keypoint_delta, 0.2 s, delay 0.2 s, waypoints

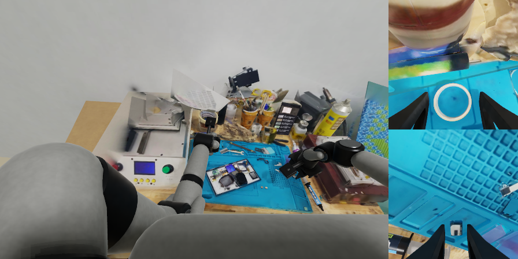R 411 637 367, 0 100 0, -41 0 91, 21. L 68 635 540, 17 75 64, 97 0 -26, 49. Base. Camera 652, 0 71 70, 100 0 0

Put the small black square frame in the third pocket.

R497497501501501495498501504 L497488499504500499495500502 B500500500
